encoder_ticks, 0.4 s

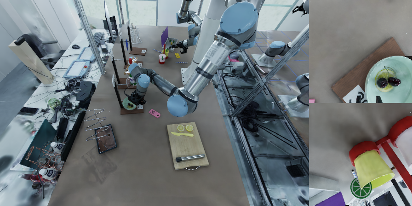R joints -12 -84 131 -145 41 0, 240 -348 134, 76 -40 -52, 61 70 36, 57. L joints -55 -122 -86 70 118 65, 552 463 112, 24 -11 -96, 84 -47 27, 25. Camera 403 1107 996, 1 -59 -80, -100 -4 2
1907,1092,3539,395,2514,2047,57,1423,662,1073,2843,3394,2790,25

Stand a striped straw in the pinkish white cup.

1905,1093,3545,388,2515,2053,56,1423,662,1073,2843,3394,2790,26
